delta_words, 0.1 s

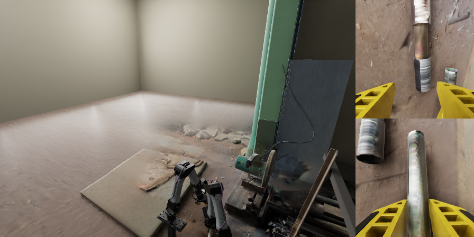R 269 1232 1117, 26 77 58, 93 -3 -36, 27. L 213 1174 1267, 32 94 10, 89 -27 -37, 55. Camera 1262, 0 31 95, 100 0 0

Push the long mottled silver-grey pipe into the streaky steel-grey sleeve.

R left 27 up 23 near 1 tipaway 8 cw 2 tipleft 6 close 15 L right 14 down 17 near 6 tipaway 1 ccw 1 tipleft 2 open 1
